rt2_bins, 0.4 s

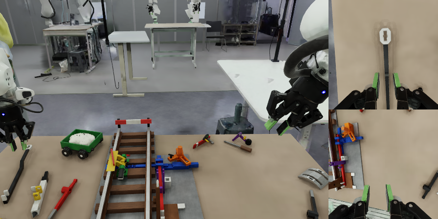R 441 -316 242, 22 39 -90, -1 -92 -40, 28. L 606 492 72, -1 -1 -100, 24 -97 1, 25. Camera -108 -34 557, 90 1 -43, 1 -100 -1

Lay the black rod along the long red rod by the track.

0 128 128 128 128 128 128 171 128 127 108 132 126 126 177
